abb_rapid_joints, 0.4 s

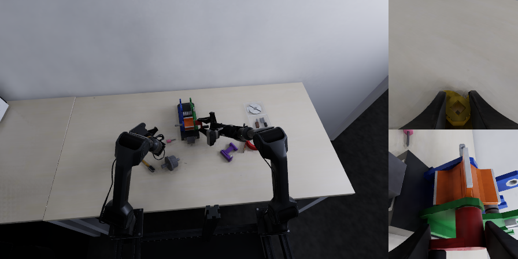R joints 17 132 -67 -57 -50 -39, 450 -17 71, 48 81 -33, 49 7 87, 51. L joints -22 129 -54 -78 -52 25, 435 310 25, 65 58 -50, 66 -75 0, 23. Camera -173 20 1005, 54 0 -84, -2 -100 -1
T_ROB_R: MoveAbsJ [16.6,131.7,-66.7,-57.3,-50.2,-38.8], vmax, fine, tool0;
T_ROB_R: g_MoveTo 50.6;
T_ROB_L: MoveAbsJ [-22.3,128.8,-54.3,-78.1,-51.8,25.1], vmax, fine, tool0;
T_ROB_L: g_MoveTo 22.6;

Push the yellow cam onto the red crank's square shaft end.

T_ROB_R: g_MoveTo 9.8;
T_ROB_L: MoveAbsJ [-22.0,121.8,-52.4,-81.3,-48.7,29.0], vmax, fine, tool0;
T_ROB_L: g_MoveTo 0.0;
